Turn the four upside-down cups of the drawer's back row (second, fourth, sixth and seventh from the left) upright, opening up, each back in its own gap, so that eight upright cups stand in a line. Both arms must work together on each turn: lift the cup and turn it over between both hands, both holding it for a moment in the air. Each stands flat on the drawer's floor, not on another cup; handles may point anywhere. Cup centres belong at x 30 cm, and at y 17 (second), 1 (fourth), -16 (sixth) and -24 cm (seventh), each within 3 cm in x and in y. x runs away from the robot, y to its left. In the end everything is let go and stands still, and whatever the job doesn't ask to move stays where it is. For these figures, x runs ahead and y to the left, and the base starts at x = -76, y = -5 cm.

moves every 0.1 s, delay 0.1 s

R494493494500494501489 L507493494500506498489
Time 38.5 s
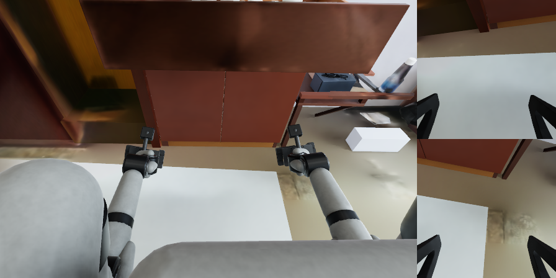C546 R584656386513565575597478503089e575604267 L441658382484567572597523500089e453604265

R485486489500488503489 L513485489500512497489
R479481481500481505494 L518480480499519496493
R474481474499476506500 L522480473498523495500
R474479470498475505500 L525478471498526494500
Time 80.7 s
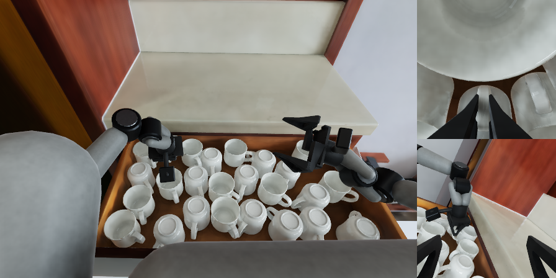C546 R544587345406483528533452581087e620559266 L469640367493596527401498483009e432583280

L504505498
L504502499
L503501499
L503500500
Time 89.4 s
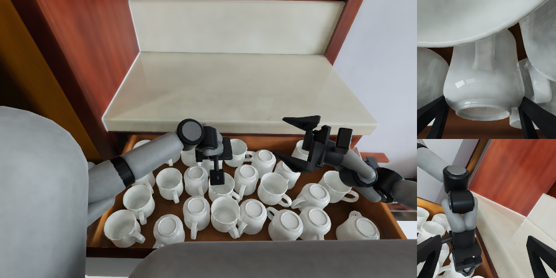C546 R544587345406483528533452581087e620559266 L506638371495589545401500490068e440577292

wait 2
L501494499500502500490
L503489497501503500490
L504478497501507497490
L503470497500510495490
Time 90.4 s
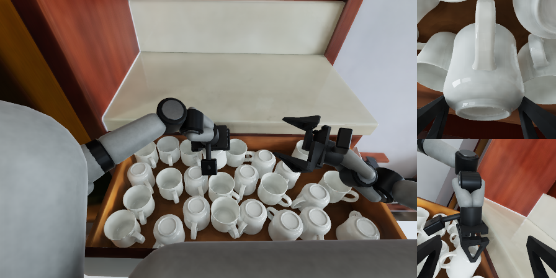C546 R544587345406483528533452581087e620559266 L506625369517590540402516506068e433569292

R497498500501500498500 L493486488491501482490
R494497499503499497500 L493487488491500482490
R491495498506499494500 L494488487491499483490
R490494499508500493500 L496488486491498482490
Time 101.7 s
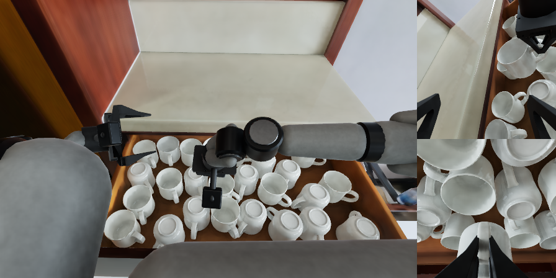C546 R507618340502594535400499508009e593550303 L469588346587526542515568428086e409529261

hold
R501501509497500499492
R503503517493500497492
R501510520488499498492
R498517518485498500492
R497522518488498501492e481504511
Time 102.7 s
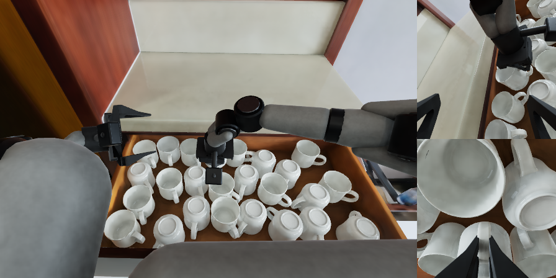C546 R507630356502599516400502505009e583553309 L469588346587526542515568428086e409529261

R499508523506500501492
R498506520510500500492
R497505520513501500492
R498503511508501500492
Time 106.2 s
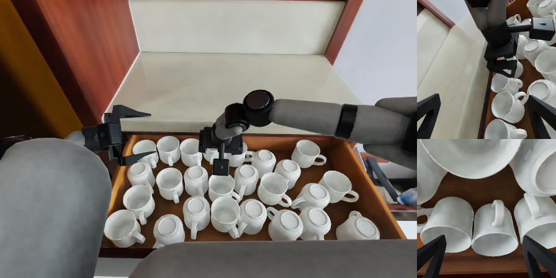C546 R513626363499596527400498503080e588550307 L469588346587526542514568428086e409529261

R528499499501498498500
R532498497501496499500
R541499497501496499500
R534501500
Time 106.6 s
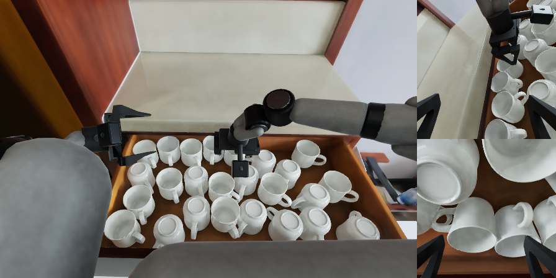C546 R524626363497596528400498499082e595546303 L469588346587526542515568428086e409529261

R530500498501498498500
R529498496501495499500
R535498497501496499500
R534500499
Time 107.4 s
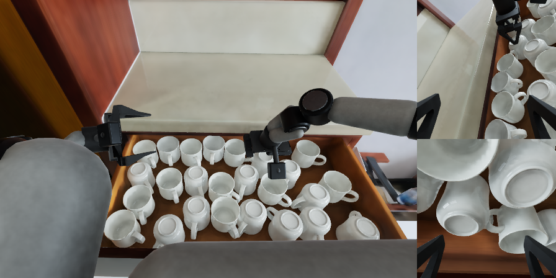C546 R545626362496596529400498492082e604540295 L469588346587526542514568428086e409529261

R512499499500499499500
R510498499
R511498500501499499500
R512498500
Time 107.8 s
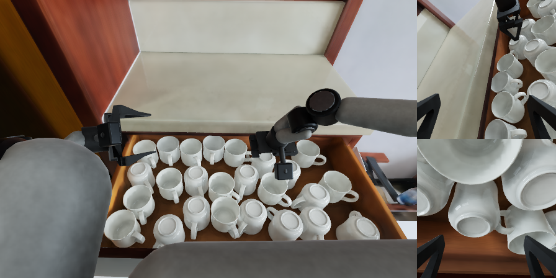C546 R549626362496596529400498491082e606539294 L469588346587526542514568428086e409529261

R511498499500499499500
R507498499
R504498500
R503498500
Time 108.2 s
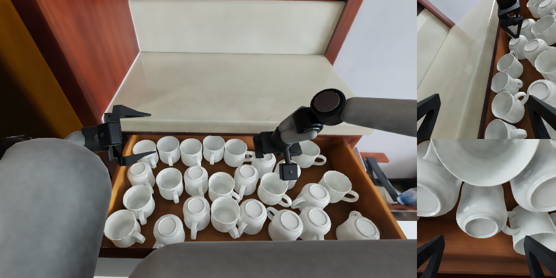C546 R551626362496596529401498490082e607538293 L469588346587526542514568428086e409529261

R504498501
R504499501
R503499500
R503498500
R502499500
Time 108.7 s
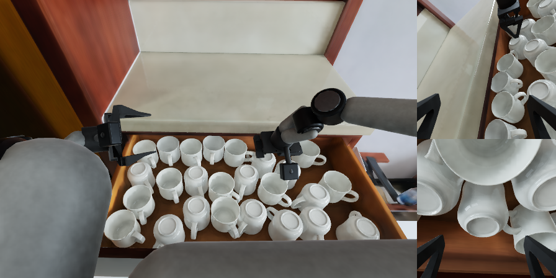C546 R551626362496596529401499490082e607538293 L469588346587526542514568428086e409529261

hold
hold
hold
R499506504502499500500
R499513508504499500500
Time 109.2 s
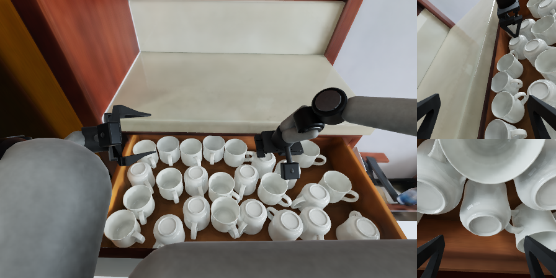C546 R552626362497595530401500490082e607538293 L469588346587526542514568428086e409529261

R499519509505500501500
R495519508505500501500
R494515507504500501500
R494511506503500501500
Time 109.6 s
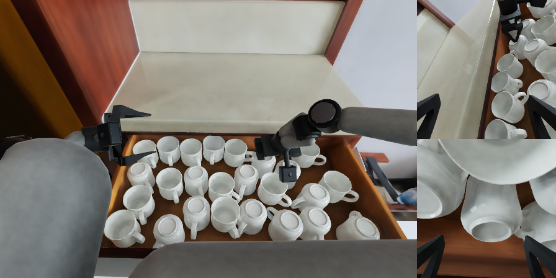C546 R553632366497593537401501489082e606542293 L469588346587526542514568428086e409529261

R496508504
R496507503502500501500
R496507503
R496508503502500501500
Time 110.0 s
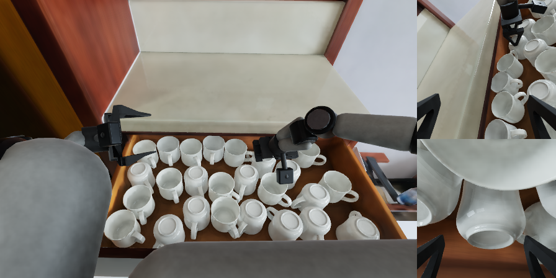C546 R553635368497591540401501489082e606544294 L469588346587526542514568428086e409529261

R496508503
R496507502502500501500
R495505502
R496503500
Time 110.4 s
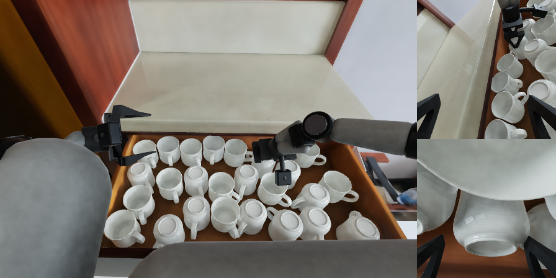C546 R553638369496590543401501489082e605546294 L469588346587526542514568428086e409529261

R496501500
R497500500
R497500500
R497500500
R497500500
R498501499
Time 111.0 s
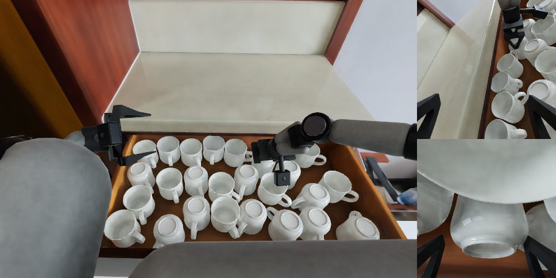C546 R552638370496590543401501489082e605547294 L469588346587526542514568428086e409529261

hold
hold
hold
hold
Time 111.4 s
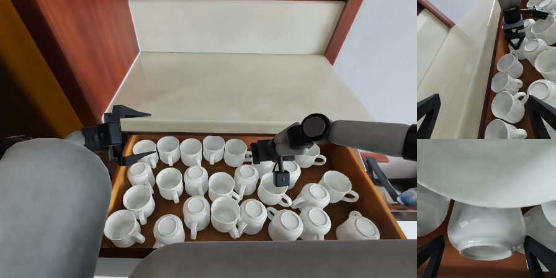C546 R552638369496590543401500489082e605547294 L469588346587526542514568428086e409529261

R500499501500501500460
R500499501500501500460
R500499500500500500460
R500499500500500500460
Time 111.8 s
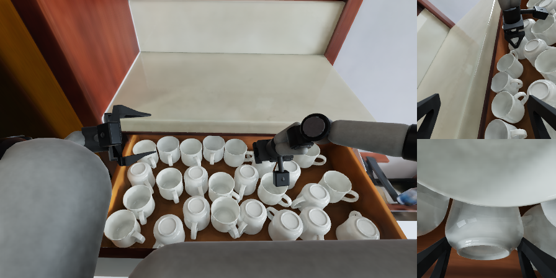C546 R552638369496590543401500489067e605547294 L469588346587526542514568428086e409529261

R501499500500500500460
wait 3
R503494501502500500490 L503500500497501498500
R505490503504500500490 L506500500493502496500
R509482506510500500490 L510499499490503493500
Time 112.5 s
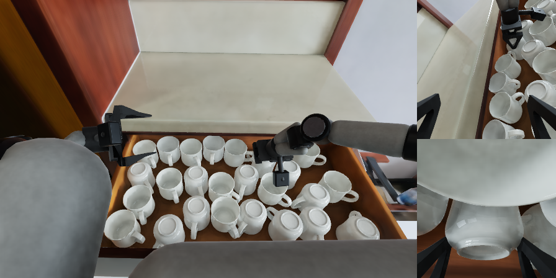C546 R551638369495590544401500489067e606546293 L469588346588526540514566426086e409530261

R513476510515500499490 L512500499488504491500
R513473505518498500490 L515499499486504490500
R510472499519497502490 L516499499484504489500
R504475489512495504490 L515501499484504489500
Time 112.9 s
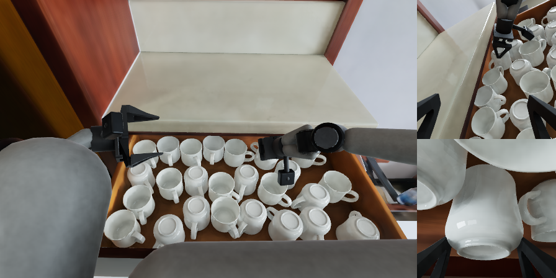C546 R554630371494578562401501488067e610543288 L475588344593522530516549414086e409535262

R500477483506495505490 L515500500484504490500
R495475481502494507490 L515500501484504490500
R492470483499494508490 L515499501485505490500
R492469486497495509490 L515499500484504489500
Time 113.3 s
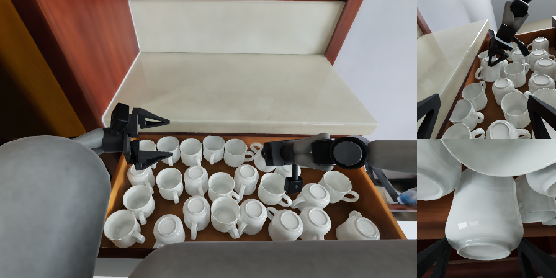C546 R553623363482574565402493480067e615536280 L481589343597513519516525405086e409540263

R490470484495495510490 L515499500484504489500
R489471482492495512490 L515499500485505490500
R488468482491496514490 L515499500485504490500
R493474492496498509490 L510499500490502494500
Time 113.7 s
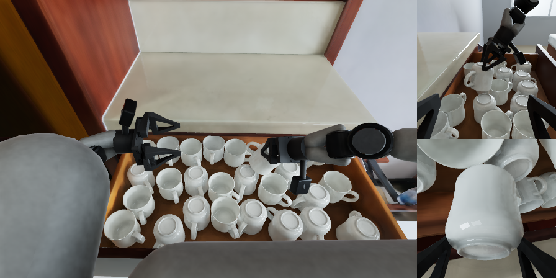C546 R548613354465576554406475475067e617529275 L486589343599502511511502401086e410546265

R492475491495498509490 L510499500490503494500
R488473485490497513490 L512498501486504491500
R485467484490497516490 L516499500484505489500
R487466486490498515490 L516499499484505489500
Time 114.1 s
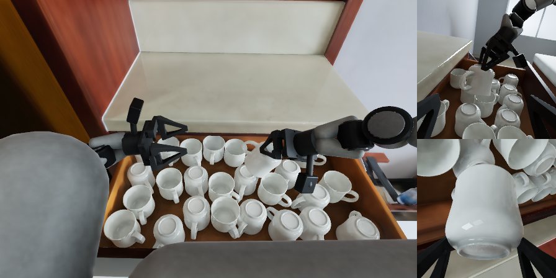C546 R544605348451576543413457477067e617524272 L491589342600493507506483402086e411550266

R487470484489498515490 L516498499484505489500
R486470486489498516490 L515498500484505489500
R486471486489499516490 L516498500484505490500
R488473487490499515490 L515498500484504490500
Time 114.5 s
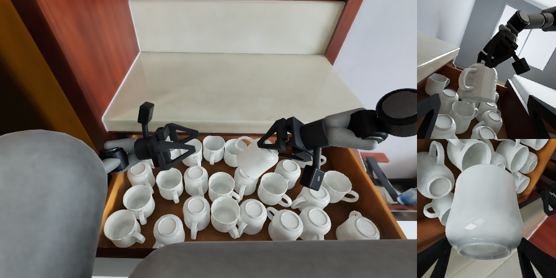C546 R537594340434569528426435484067e617520270 L496589342598480503495461408086e413556268

R494482493494499509490 L510498500491503493500
R495483495495500508490 L509499500491503494500
R493482493494500509490 L510499500489503493500
R493482494494499509490 L510498499490503493500e505513501
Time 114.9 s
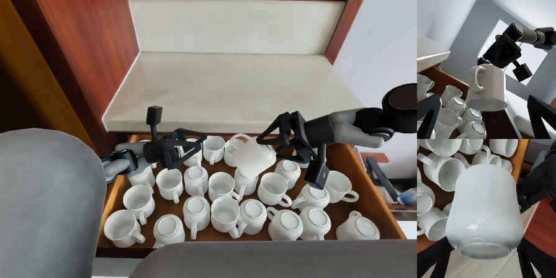C546 R534589336424562520435424492067e617519269 L500589342595470503487448416086e415560270

R497487499498499505490 L510498500489503493500
R499492502 L510499499488503492500
R499494501 L511499499490503493500
R499494501 L508500499492503494500
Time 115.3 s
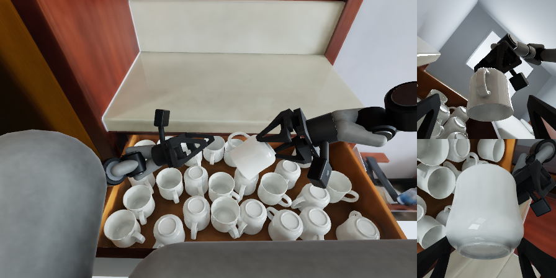C546 R533586334421559517440420495067e617519269 L504589341593462504478438425086e417564271

R499494501 L508499500492503494500
R500494502 L507499500492502495500
R500495502 L507499500493502495500
R500497501 L506499500493502496500
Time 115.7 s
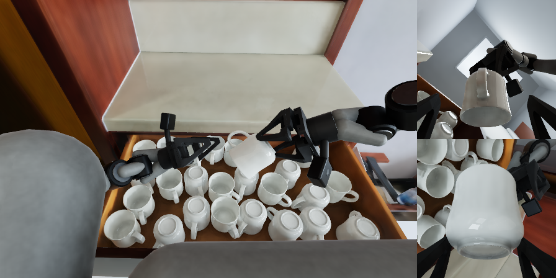C546 R533585335421558517440420495067e617519269 L507589341590456505471433432086e419567272

L505500500495502497500
L502499500
hold
hold
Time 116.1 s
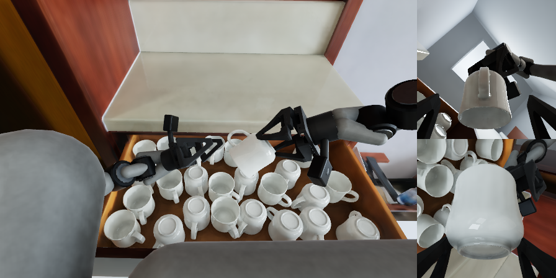C546 R533585335421558517440420494067e617519269 L508589341589454506468430435086e419569272

hold
hold
L509495501499500499460
L515492502499499499460
L517492501499499500460
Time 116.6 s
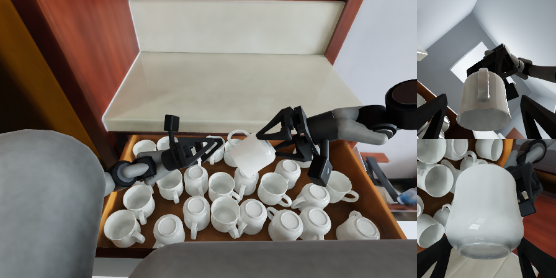C546 R533585335421558517440420494067e617519269 L509588341588453506467430436062e420569272

L510494502499499501478
L507496503499499501494
L508496503
L509496502
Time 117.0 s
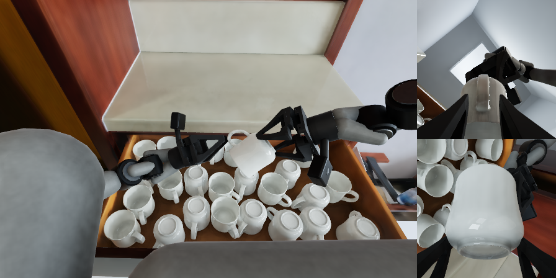C546 R533585335421558517440420494067e617519269 L513586341588453507467429437030e420570273

L509495502
L509496502
L509496502499499501500
L507496501
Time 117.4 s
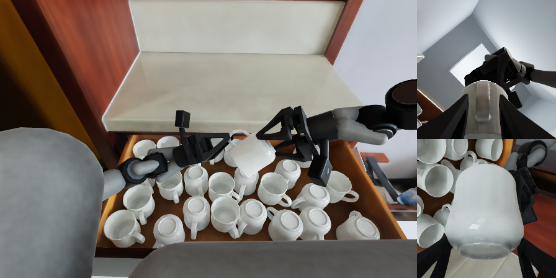C546 R533585335421558517440420494067e617519269 L516585342588453507467429437030e421570274

L504497501
L502499502
L501500502500499501470
L501500502499499501470
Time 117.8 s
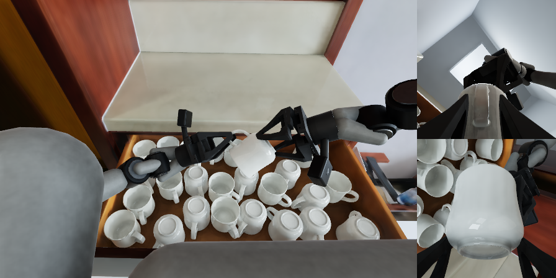C546 R533585335421558517440420494067e617519269 L517584341588453507467429437023e421571274

L501500502499499501484
L501500502500499500492
L501499502500499500492
L501499501500500500492
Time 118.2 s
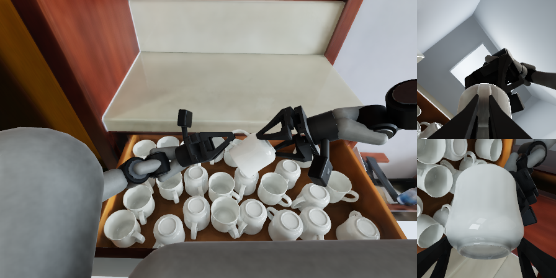C546 R533585335420558517440420494067e617519269 L518584342588453508468429438009e421571274

hold
hold
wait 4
R499499499500500500522
R500499499500500500522
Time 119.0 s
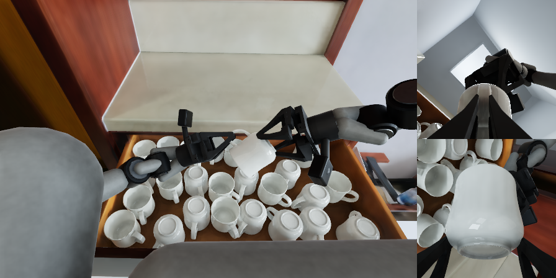C546 R533585335420558517440420494067e617519269 L518584342588453508468429438009e422571274

R499499499500500500520
hold
hold
hold
